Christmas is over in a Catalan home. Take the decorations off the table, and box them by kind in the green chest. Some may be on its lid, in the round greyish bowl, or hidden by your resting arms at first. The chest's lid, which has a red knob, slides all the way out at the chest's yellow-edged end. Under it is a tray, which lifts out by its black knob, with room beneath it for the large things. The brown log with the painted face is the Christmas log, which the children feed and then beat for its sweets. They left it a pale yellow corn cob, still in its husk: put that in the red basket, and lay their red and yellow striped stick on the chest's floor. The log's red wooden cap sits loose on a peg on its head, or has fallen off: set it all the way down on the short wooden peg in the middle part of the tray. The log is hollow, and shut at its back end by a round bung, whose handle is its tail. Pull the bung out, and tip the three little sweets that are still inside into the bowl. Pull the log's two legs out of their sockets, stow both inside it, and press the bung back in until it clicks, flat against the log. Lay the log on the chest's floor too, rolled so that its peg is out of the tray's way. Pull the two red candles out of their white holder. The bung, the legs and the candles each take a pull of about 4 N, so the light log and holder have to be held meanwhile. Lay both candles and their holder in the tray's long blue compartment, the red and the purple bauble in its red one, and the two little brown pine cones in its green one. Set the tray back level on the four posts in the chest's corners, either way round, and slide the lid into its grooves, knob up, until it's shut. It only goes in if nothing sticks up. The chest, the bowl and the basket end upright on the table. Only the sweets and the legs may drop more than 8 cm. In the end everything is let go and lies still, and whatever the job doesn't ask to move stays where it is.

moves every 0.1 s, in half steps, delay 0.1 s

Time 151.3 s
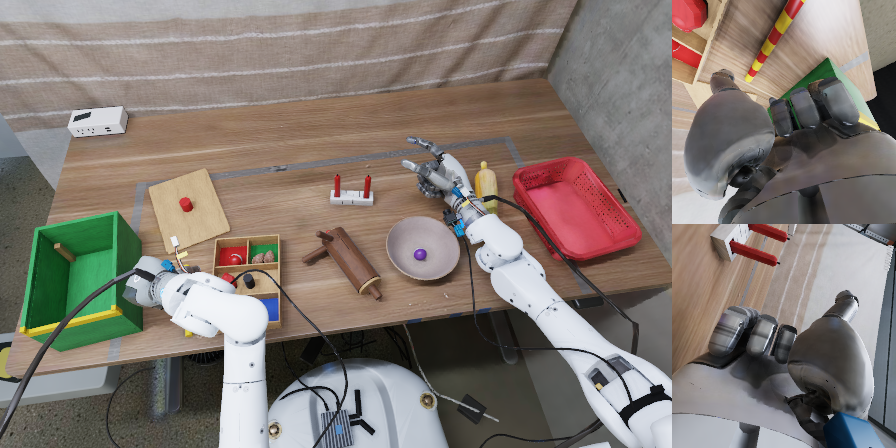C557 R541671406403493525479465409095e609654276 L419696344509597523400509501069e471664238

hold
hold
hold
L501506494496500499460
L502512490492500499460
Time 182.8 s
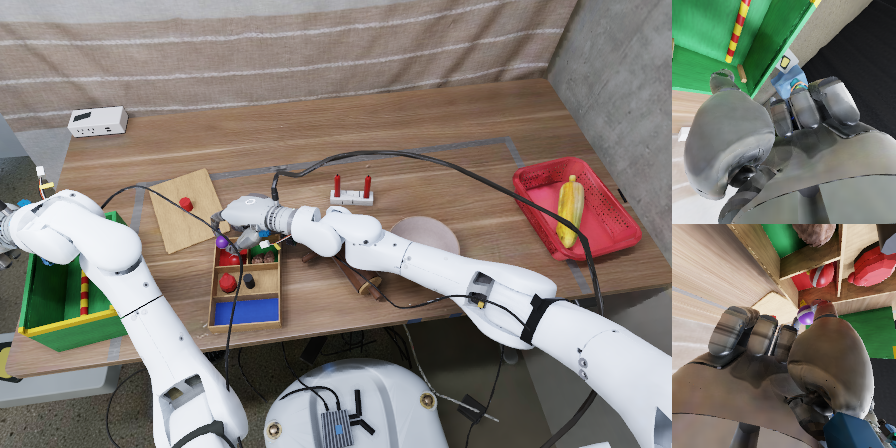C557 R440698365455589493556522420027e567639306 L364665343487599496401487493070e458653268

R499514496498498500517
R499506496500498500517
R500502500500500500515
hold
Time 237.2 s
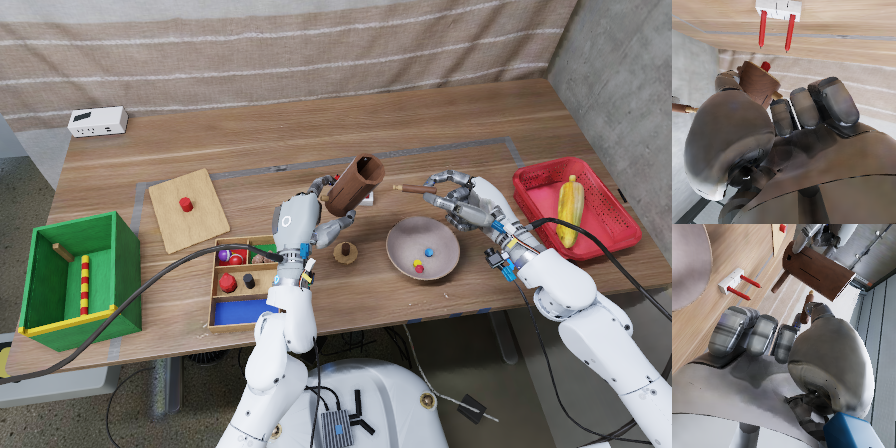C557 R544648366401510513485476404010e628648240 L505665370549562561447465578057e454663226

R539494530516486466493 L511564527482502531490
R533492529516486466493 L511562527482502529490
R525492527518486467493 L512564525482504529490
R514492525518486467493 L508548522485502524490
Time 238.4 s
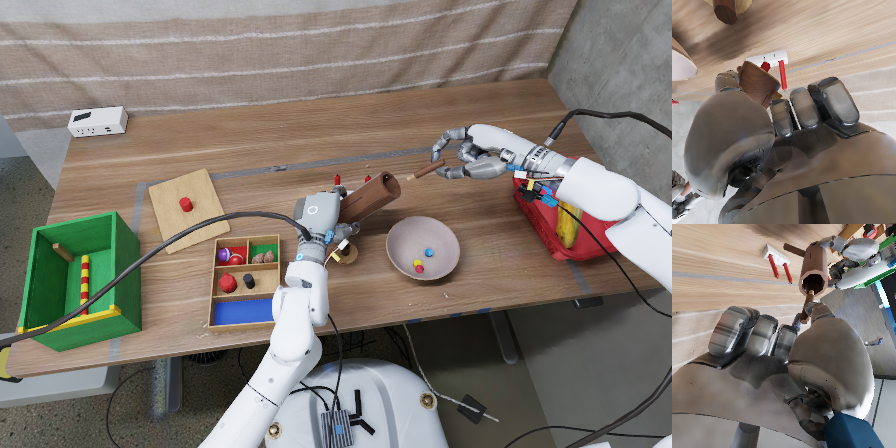C557 R548645378430571500513513402010e641629268 L508685377527585546461466586057e453662240

R472492507510490481493
R467522504504494489493
R457546502
R462546497
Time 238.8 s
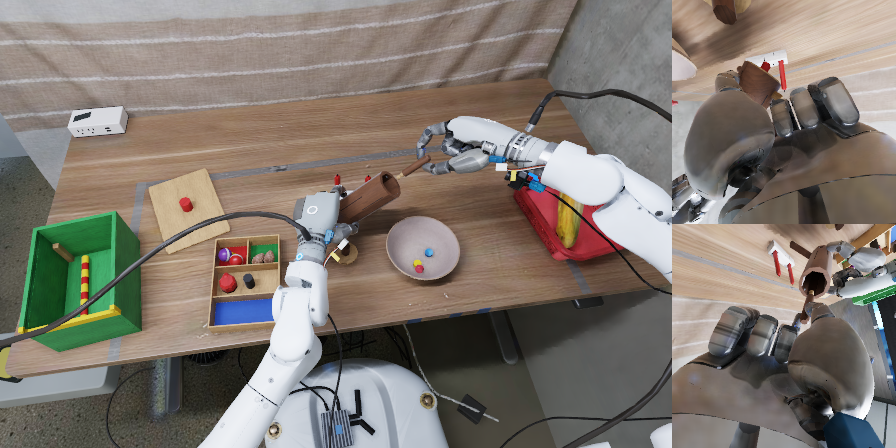C557 R542646380438579502520518404010e640626275 L508685377527585546461466586057e453662240

R462546497
R461550501
R466546498
R482524499498500502529
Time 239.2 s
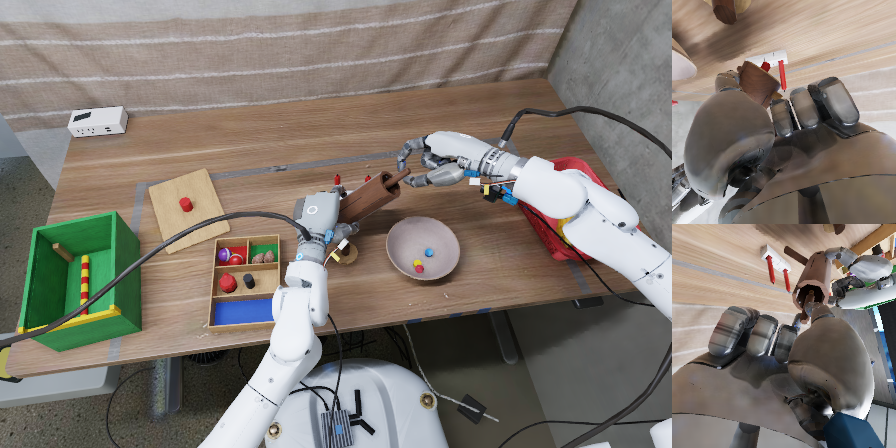C557 R534655379438579501521517404010e636631277 L508685377527585546461466586057e453662240

R496508501500502500529
R502504502500502500518
R500506498
R500506498
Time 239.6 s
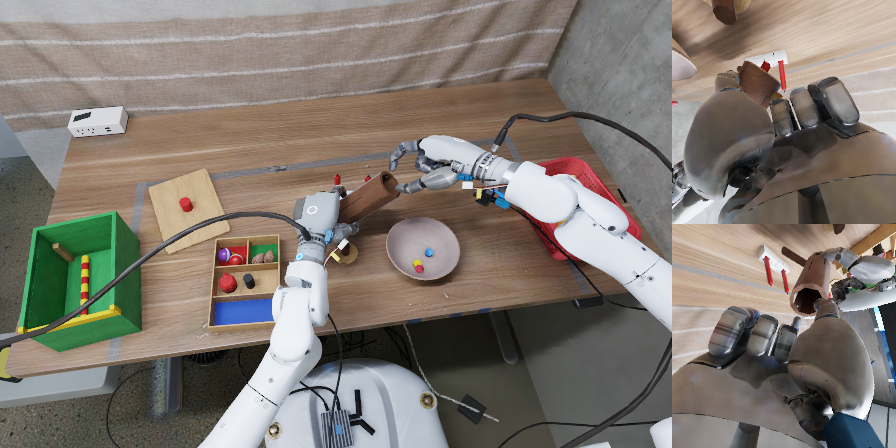C557 R532657379438578501520518404033e635633277 L508685377527585546461466586057e453662240

R502506500
R502504500
R513488498500500500537
R521476498500498500537
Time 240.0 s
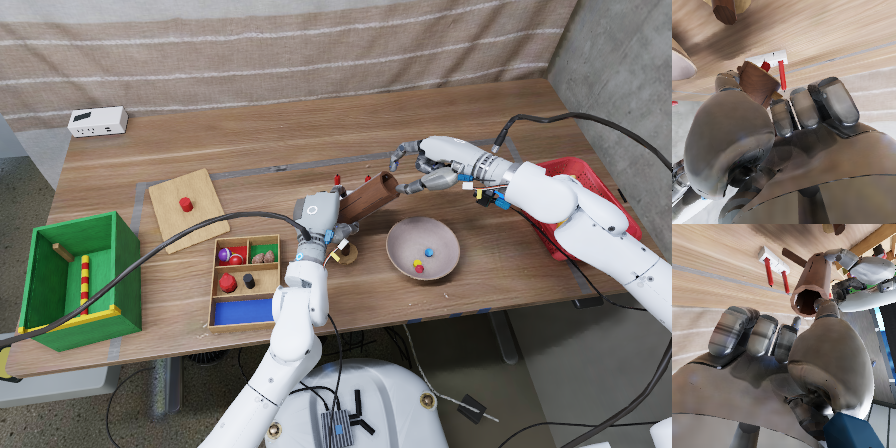C557 R533657379438578501520517403043e636632277 L508685377527585546461466586057e453662240

R526470501500498498519
R524476502
R518480501
R512484500
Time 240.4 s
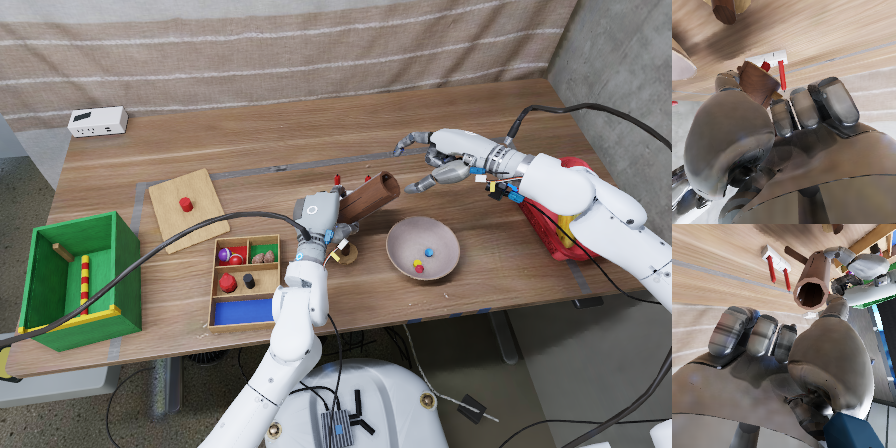C557 R537652379438578500520517404069e638629276 L508685377527585546461466586057e453662240

R512486500
R512488500
R512488500
R511488498
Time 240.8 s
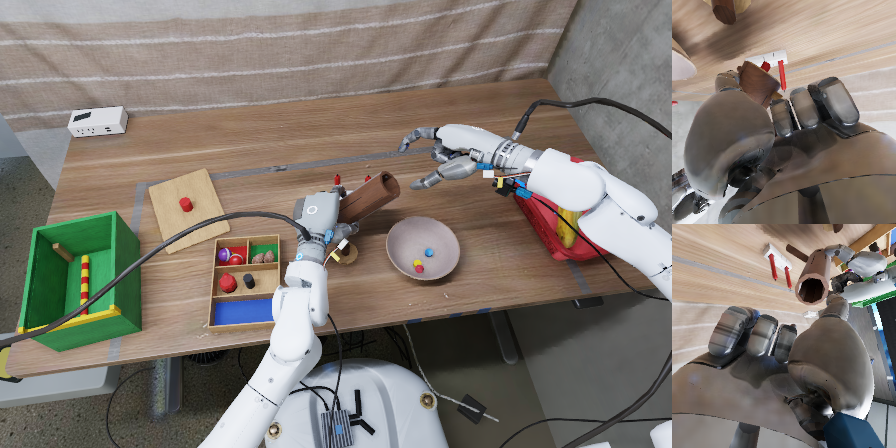C557 R539649379438578500520517404069e639628276 L508685377527585546461466586057e453662240

R508492500
R504496499
hold
hold
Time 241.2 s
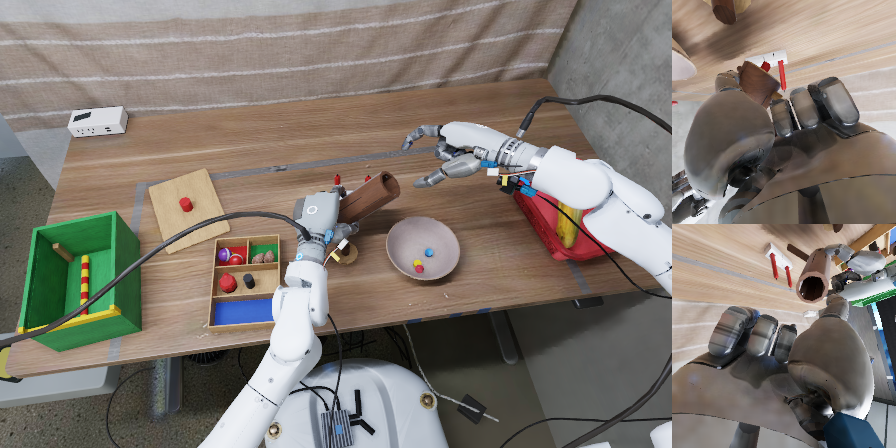C557 R540648379438578501520517404069e639627275 L508685377527585546461466586057e453662239

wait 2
R498498502495500503479 L497486495503502494490
R493498503488500508479 L493472493506504491490
R490498508479500512491 L486452487513504484490
R488498512473500515500 L483438483516506479490
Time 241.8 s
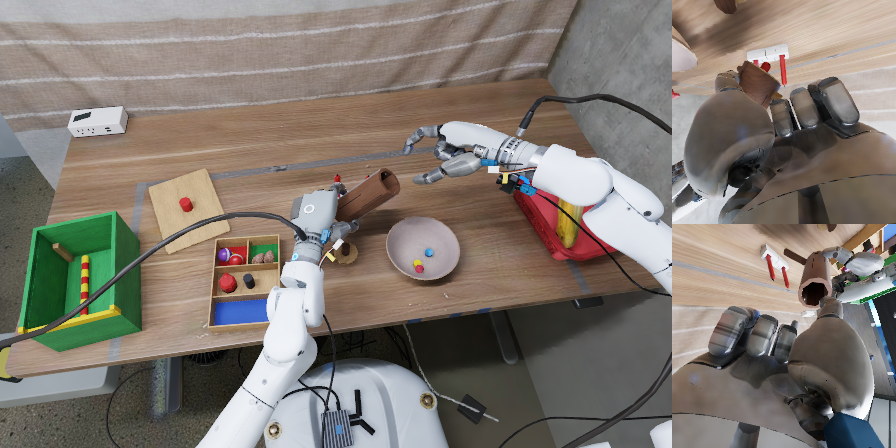C557 R539648379435576495521512403050e639628276 L508681377533581548461465585057e452662238

R492498513482500511500 L485458485511504486490
R492496511484500511500 L481458484511502486490
R488496510477500514500 L485446481514506478490
R490500510482500511500 L485456485511504484490
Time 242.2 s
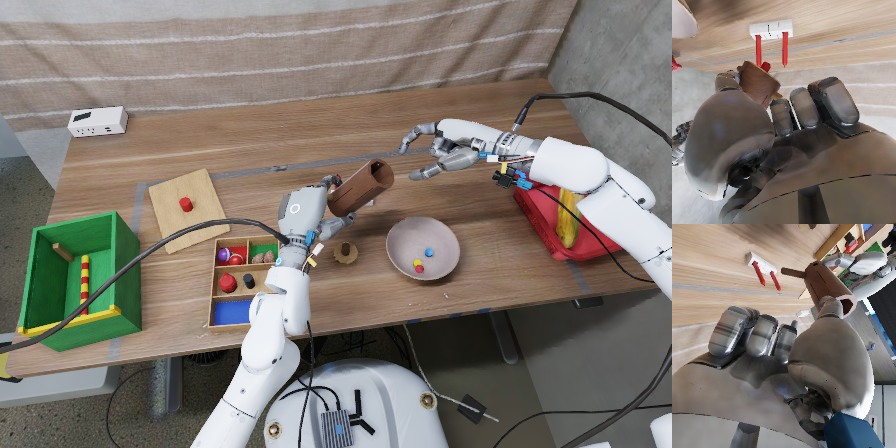C557 R538647380429568483521498402050e635630280 L506670374545571554459463583057e448661232

R490498510482500511500 L480456486511502486490
R488498510475498516500 L485444481514506480490
R490498510480500510500 L486456485513504484490
R490498512482500511500 L484460487511504486490
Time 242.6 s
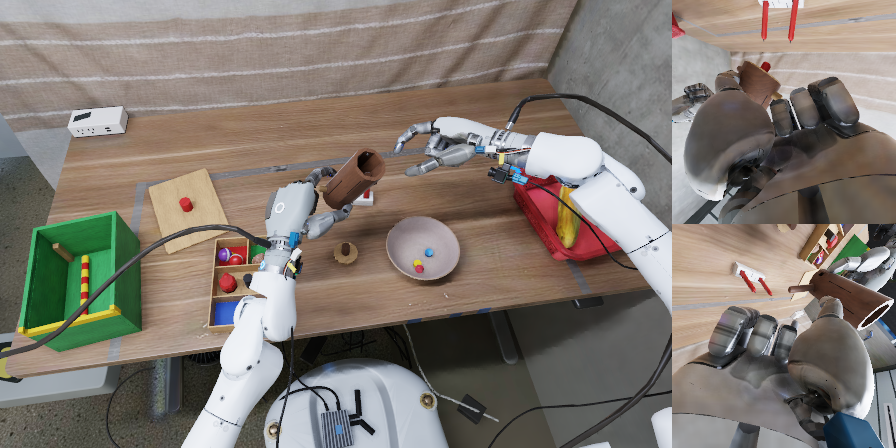C557 R536647381423558473523485404050e632632284 L503659371556559559456461581057e446660228

R488496508479498514500 L489456484512506482490
R490500508479500512500 L486458487511504486490
R488498510477500512500 L488470490508502489490
R486498510473498515500 L492472488508502489490
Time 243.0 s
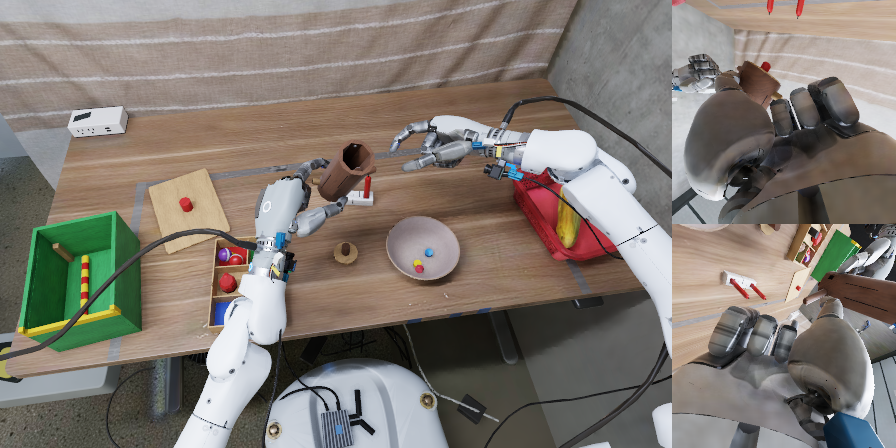C557 R534647383419547465525473407050e628634287 L501650369563547561454459579057e445660226

R490498508482500511500 L495482493505502493490
R490498510482500511500 L499498496
R486498510473498515500 L500504498
R482500511468498518500
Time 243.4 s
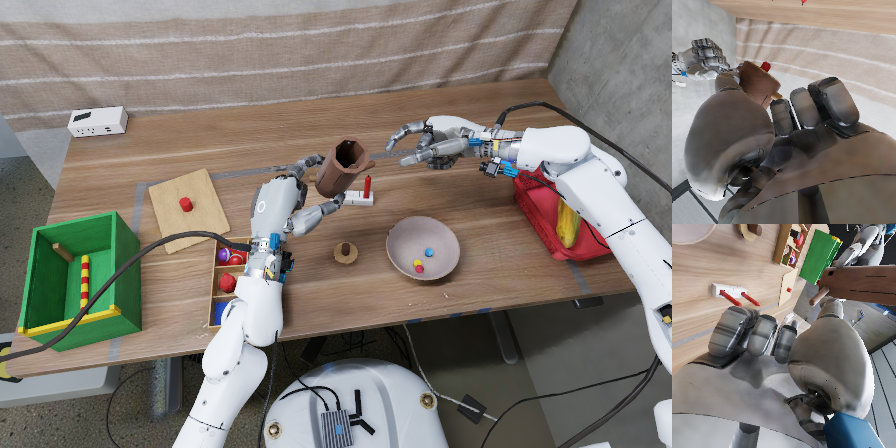C557 R532646384416532457529461413050e625635291 L500647368566543562453459578057e445660225

R483498513470500517500
R488498510482500511500
R488498508482498511500
R486498508475498514500
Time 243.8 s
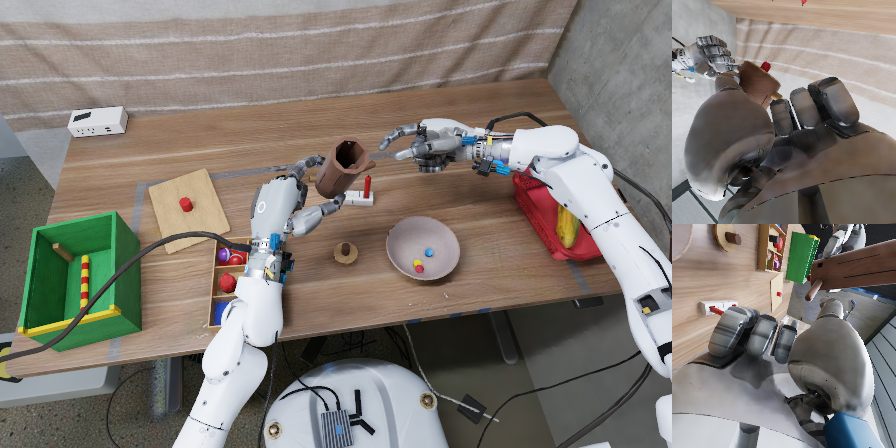C557 R529646385413515452535450421050e620636294 L500647367566543562453459578057e445660225

R488500508480500510500
R491500506486500508500
R491498504486498508500
R493500503491498506500
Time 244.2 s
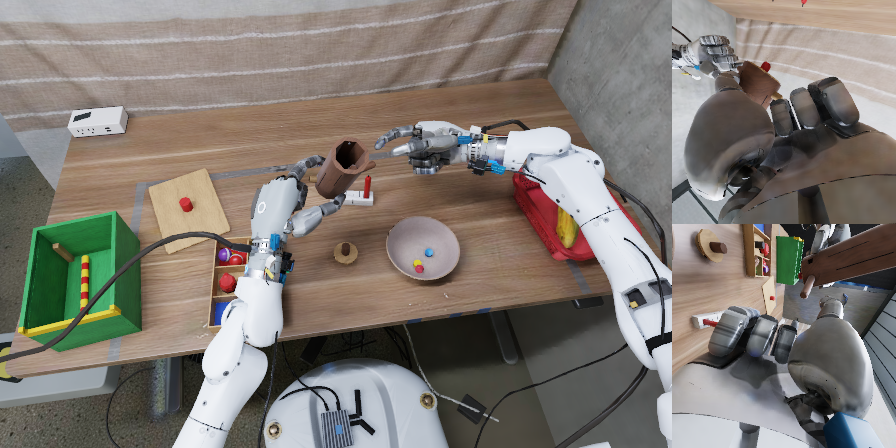C557 R528645387413503451539443428050e617636297 L500647367566543562453459578057e445660225

R496500501
hold
hold
hold
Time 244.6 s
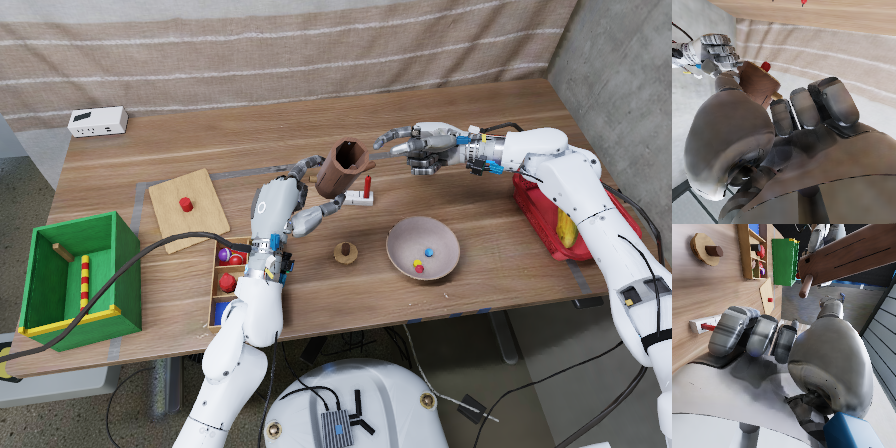C557 R527645387413500450541442430050e616637297 L500647367566543562453459578057e445660225

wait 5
R491506492498500502491
R483510485497500504491
R474516477495500505500
R474514477495500505500
R478512478
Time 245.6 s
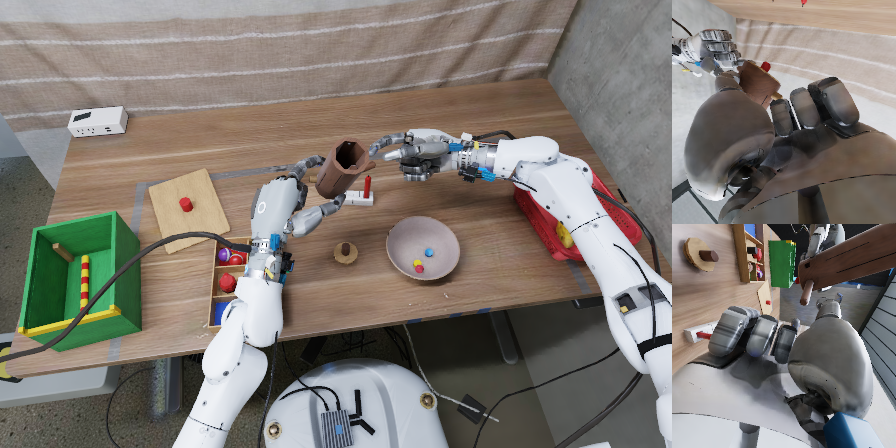C557 R523647384413496450542441431041e615639296 L500647367566543562453459578057e445660225

R486508485498502502500
R488504490
R487502492
R485500491
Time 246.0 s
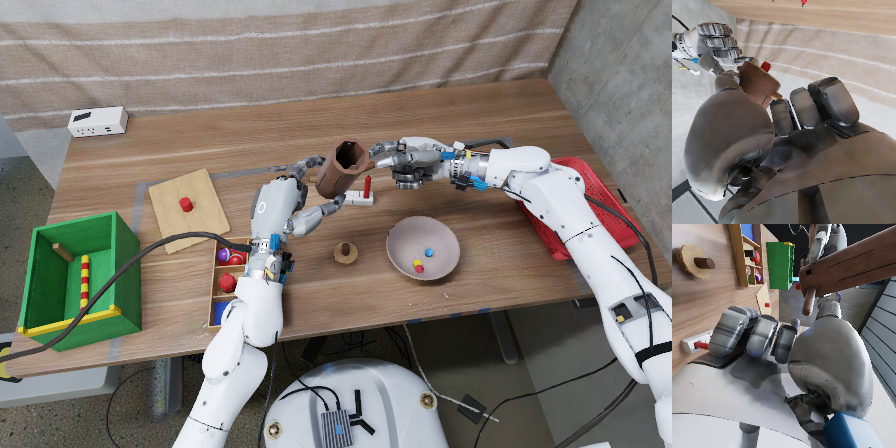C557 R520648381413495451543441431041e614641293 L500647367566543562453459578057e445660225

R487500492
R491500492
R491500494
R489500494
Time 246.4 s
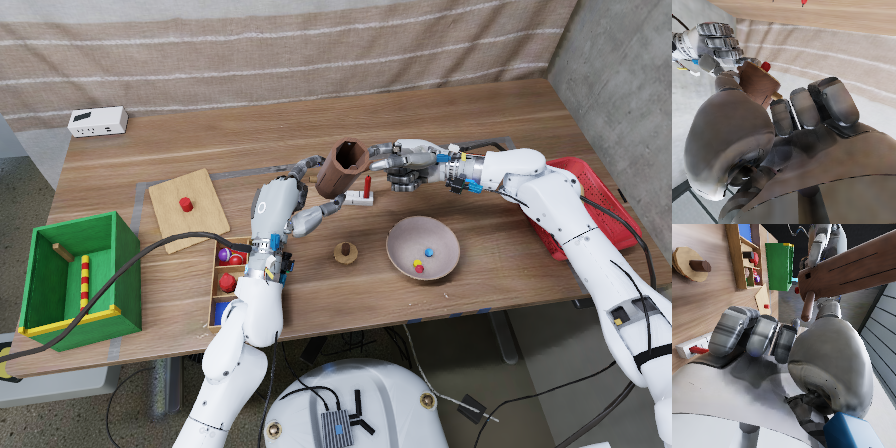C557 R517648380413495451543441431041e614642293 L500647367566543562453459578057e445660225

R493500495500500502460
R498500498500500502460
R502502500500500500492
R502500500500500500492
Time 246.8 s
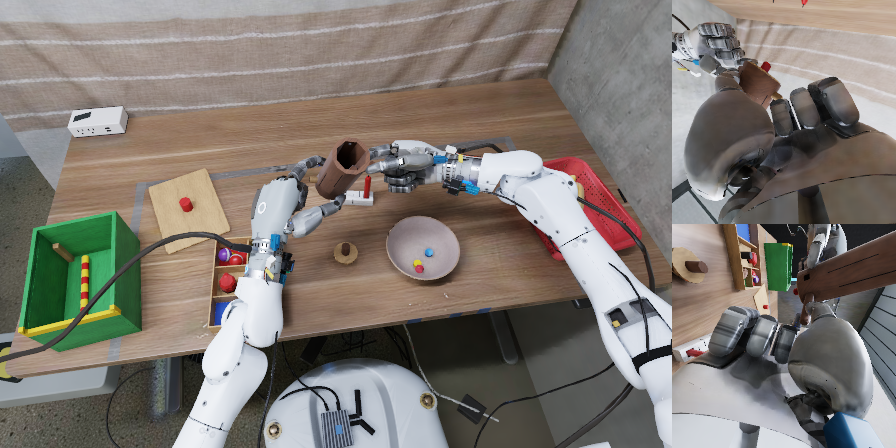C557 R516648379413494451543441431011e614643292 L500647367566543562453459578057e445660225

R502500500500500500492
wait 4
R504500503
R505498505
R512498512
R517496515 L496500501
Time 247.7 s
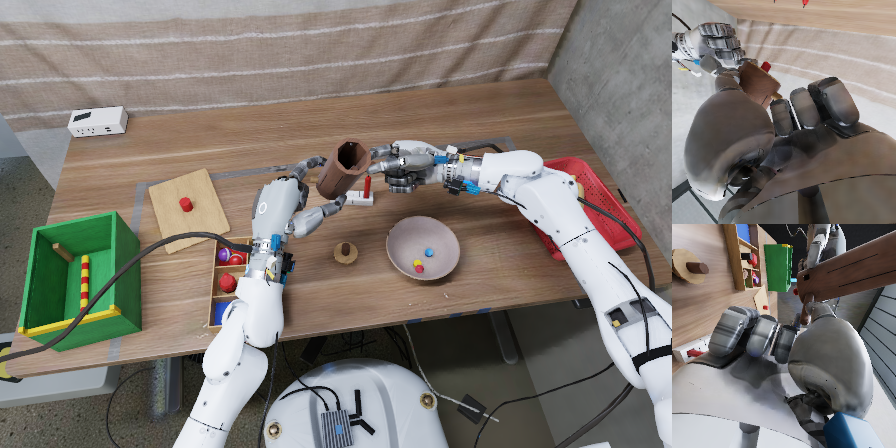C557 R517648379414493450544441432011e614642292 L501647367566543562453459578057e445660225

R519498520 L495500503
R520498522 L493500503
R522500524 L491502502
R522500522 L491502502
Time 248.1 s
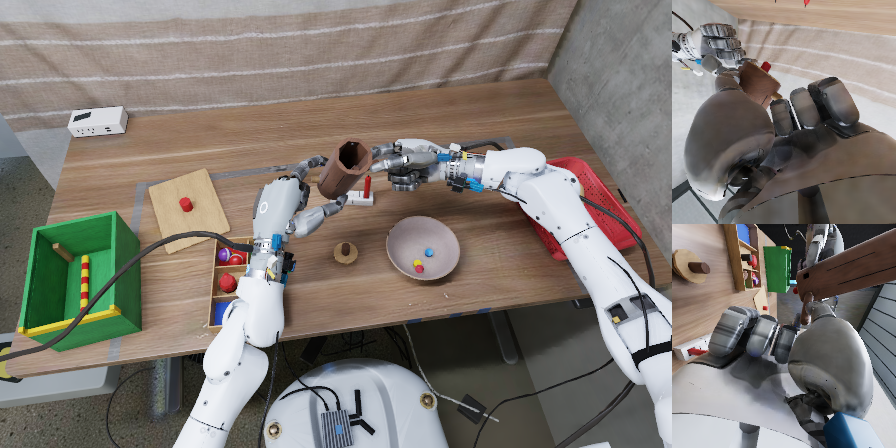C557 R519648380414493450544441432011e614642294 L500647367566543562453459578057e445660225

R514498513
R511498508
R505498505
hold
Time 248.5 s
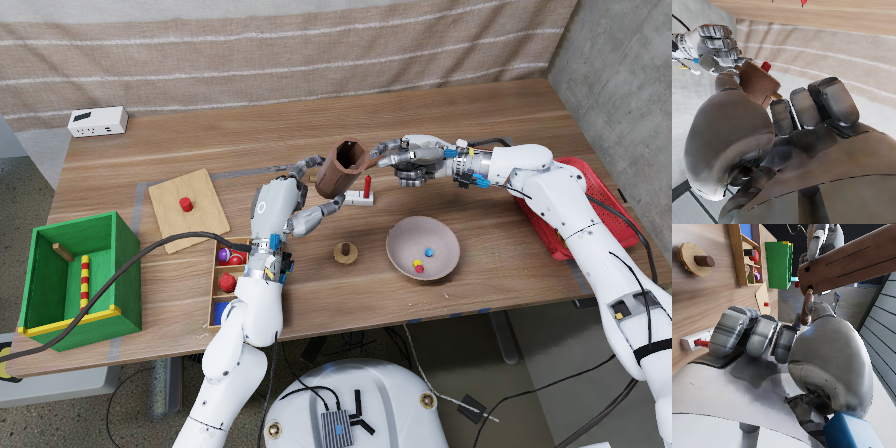C557 R522648383413493451543441432011e614641294 L500647367566543562453459578057e445660225

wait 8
R494492501507500495492 L481506505497498504490
R488484500514500492492 L462514507497496507490
R480470496520500492492 L443522512494492511490
R478468496522500490492 L434528514491490515490
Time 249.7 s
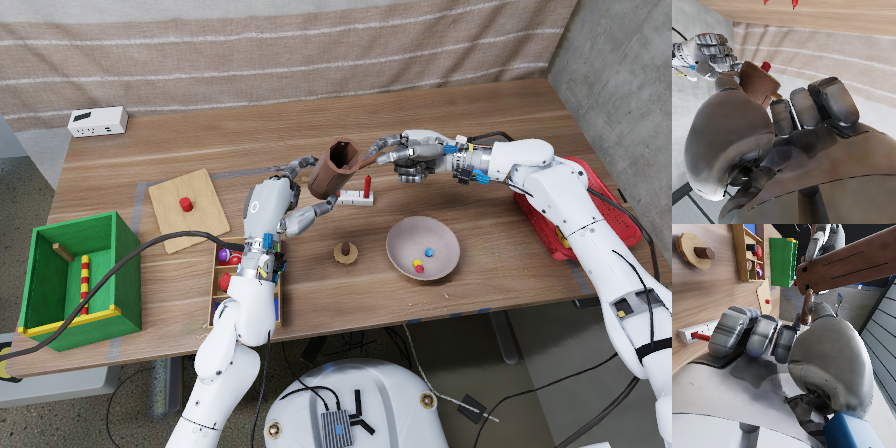C557 R521646383413500451540444428011e615640295 L495649368563546563453459578057e443659225

R478468496522500490492 L432528516491490515490
R474470495522500490492 L432524516493490513490
R471472494522500490492 L432526516493490513490
R469474494524500490492 L430528515491490515490
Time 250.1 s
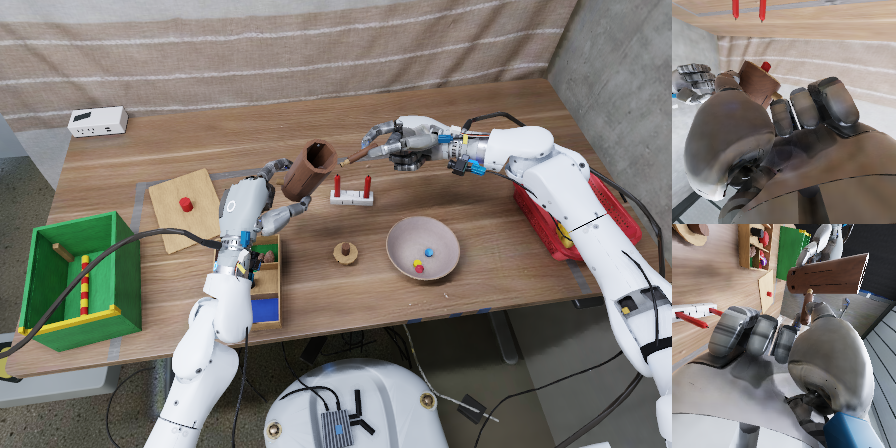C557 R516641383413515453535453419011e616639295 L482654371554555564452458577057e438657224

R469476494524500490492 L430528515491490515490
R467478494522498490492 L428526515493490515490
R467478494523498488492 L430526517493490515490
R464478495525500488492 L428526517491488515490
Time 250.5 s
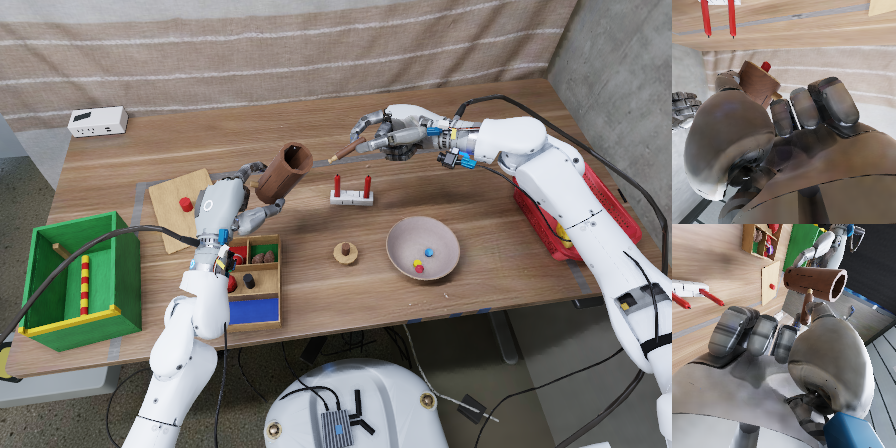C557 R510637383414529457532465412011e616638296 L468660374544563564451458576057e434655225

R464480495524500490492 L430526517492490513490
R463482493522500490492 L430524515493490513490
R461484493522500490492 L430526515493490515490
R457484492522498490492 L430526517491490515490
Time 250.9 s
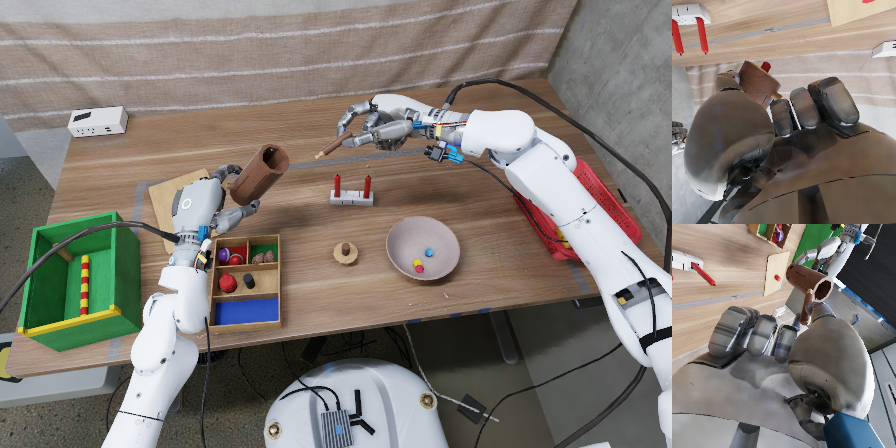C557 R504634383417543465528478407011e615636298 L455665377533570563450457575057e431652226

R457488492522498490492 L430526517492490513490
R447484492527500487492 L438520515494490511490
R439484491531500485492 L447518512496492511490
R429484489534498484492 L470510509497496506490
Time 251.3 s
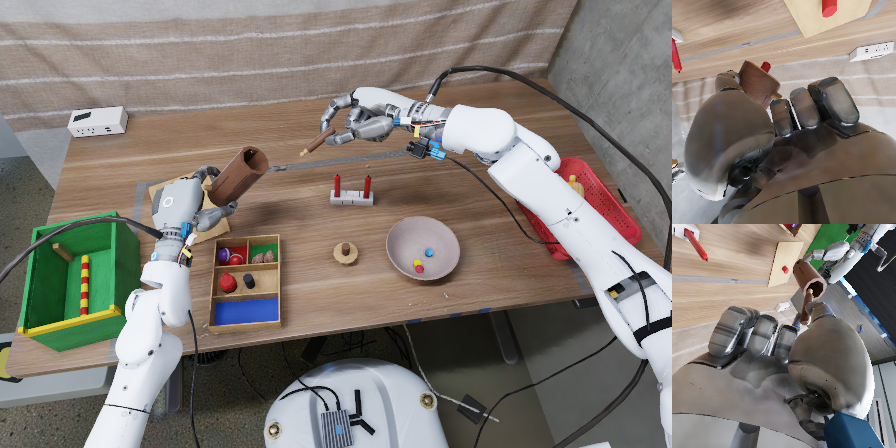C557 R496632384421556475525493404011e612635301 L442670379523576561449456574057e428650228

R427490488534498484492 L487502504
R423494488534500484492
R419500487531500485492
R446502486518498491492
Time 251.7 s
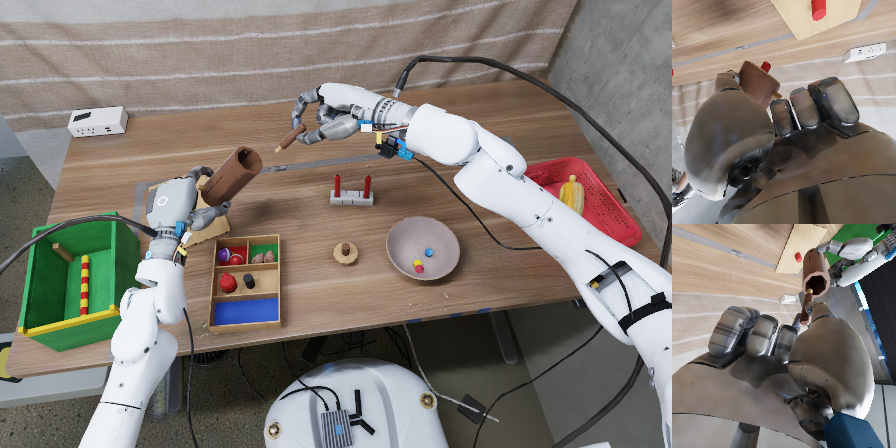C557 R483630384429570492524514404011e607634306 L440671380521577561448456574057e427650229

R462502487511496494492
R468502498514500492492
R454524495507500495492
R448546494
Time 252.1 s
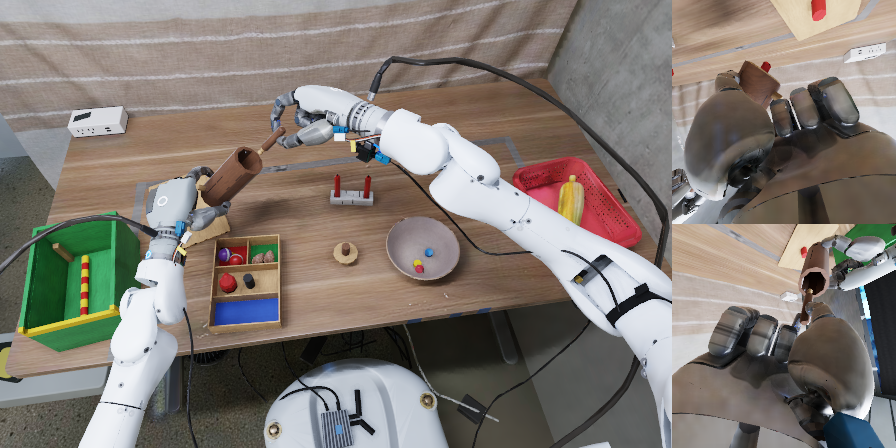C557 R475631382433574500526523406011e602633309 L440671380521577560448456574057e427650229

R462546495
R462546495
R458548496
R463546493
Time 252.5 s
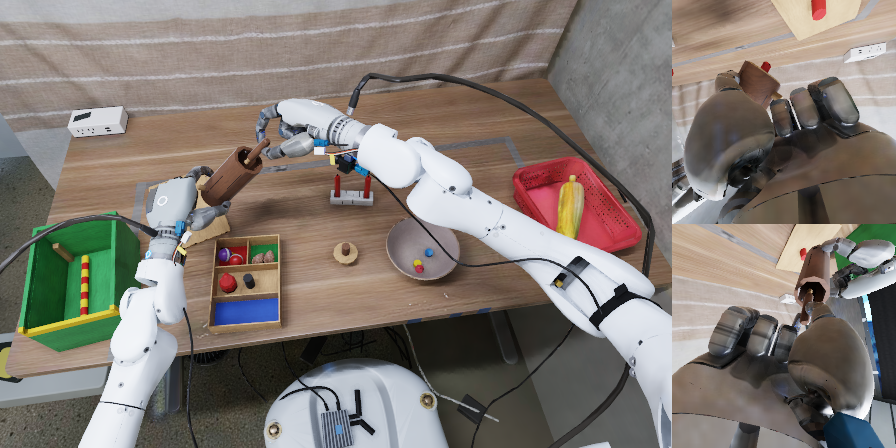C557 R467639383433574500526523406011e596635309 L440671380521577560448456574057e427650229

R481526492498498502528
R494508497500500502528
R498502498500500500518
hold
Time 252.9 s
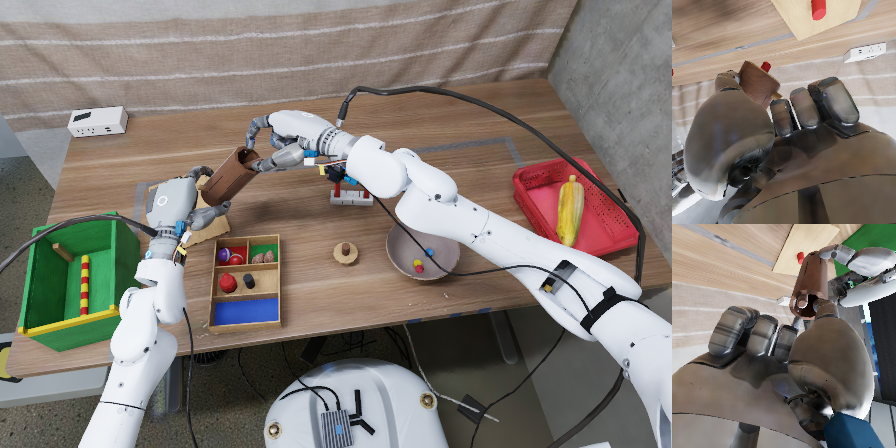C557 R464644382433574499526523406032e594637308 L440671380521577560448456574057e427650229

hold
hold
hold
R511486498
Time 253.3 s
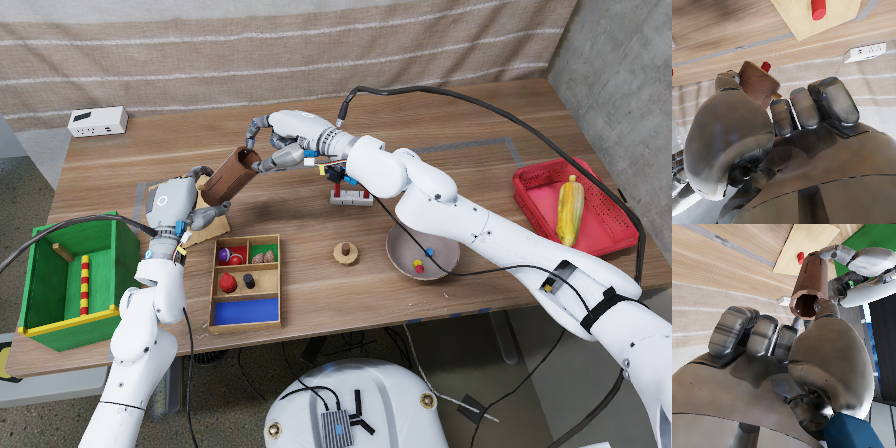C557 R464644382433574499526523406033e594636308 L439671380521577560448456574057e427650229

R520474500
R526468505
R523472506
R518476503
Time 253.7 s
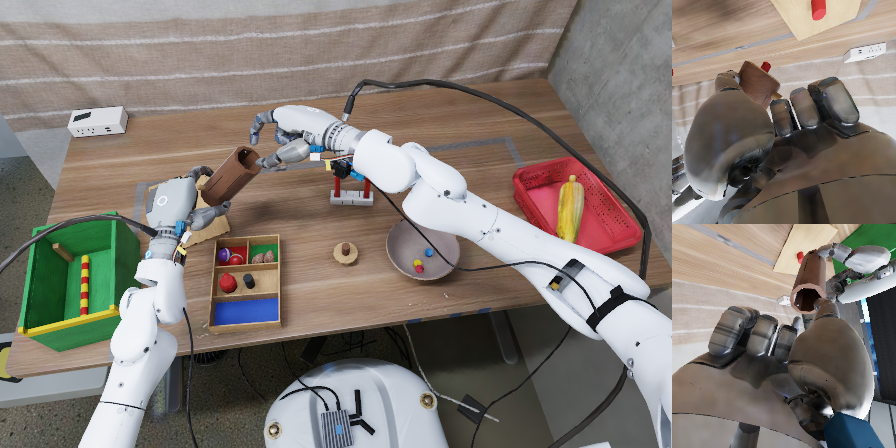C557 R466640381433574499527523406033e596636309 L439671380521577560448456574057e427650229

R516482503
R514484503
R513486505
R513486505
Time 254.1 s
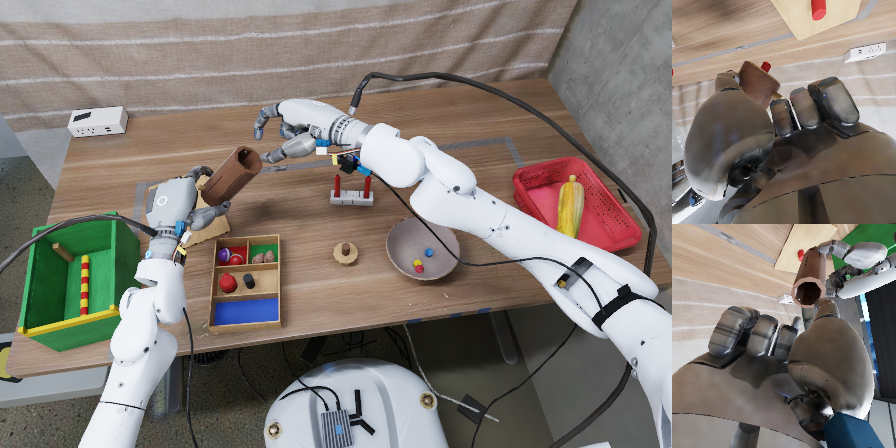C557 R469637381433574499527523406033e598635309 L439671380521577560448456574057e427650229

R513486505
R509490504
R506494503
R504496503
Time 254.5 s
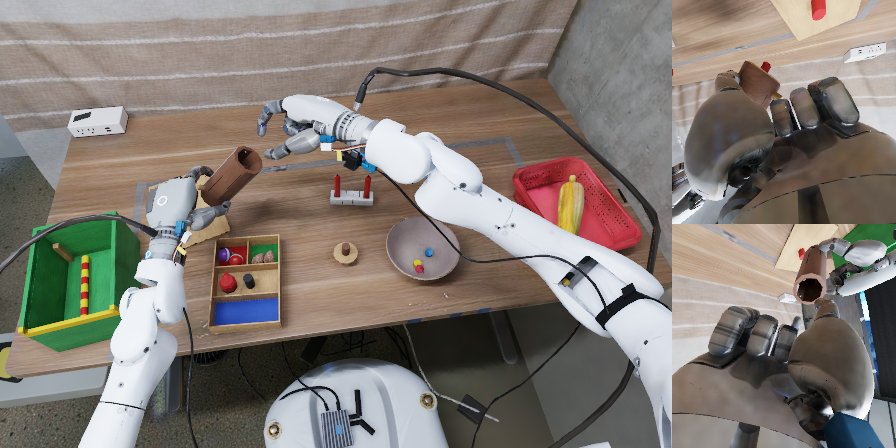C557 R470635381433574499527523406033e599634309 L439671380521577560448456574057e427650229

R504498503
R504498503
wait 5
R516534493500500492500e513502494
R558620472497500471500e545506476
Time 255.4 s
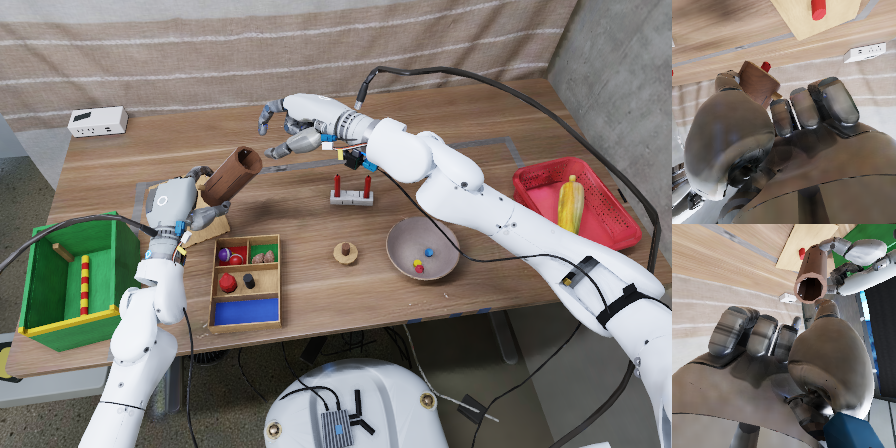C557 R471635382433575499527523406033e601634308 L439671380521577560448456574057e427650229

R613718440491498448500e579508456
R651764408486496434500e597504441
R600668433489498459500e560502460
R590632433492498468500e552496463
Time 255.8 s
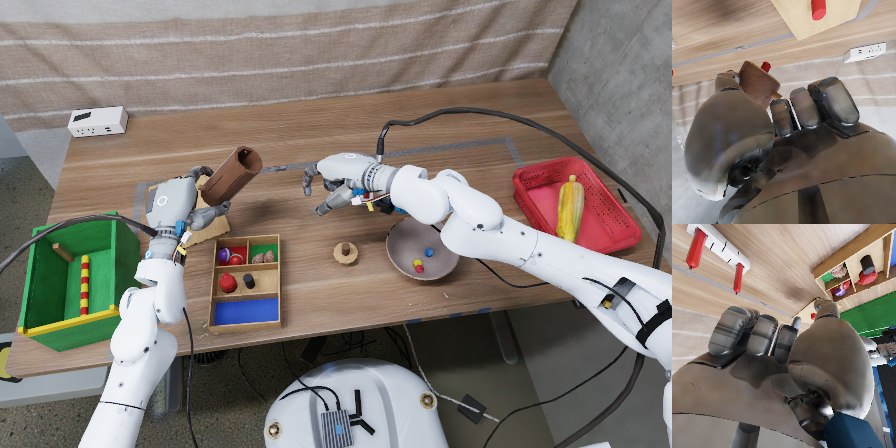C557 R493672371461592495532508406033e613634301 L439671380521577560448456574057e427650229

R580600444495496473500e544494470
R555574457493498482500e528496481
R513520486
hold
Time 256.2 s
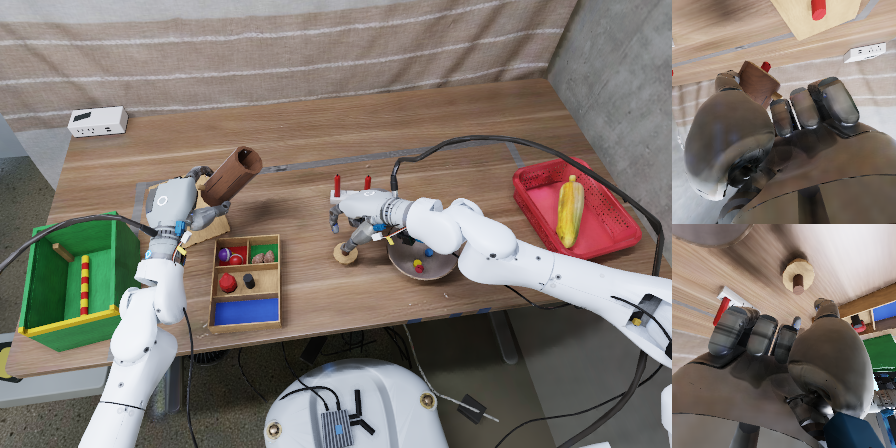C557 R505688363475596491534500406033e621634296 L439671380521577560448456574057e427650229

hold
hold
R502510500500498498511
R506518503500498498511
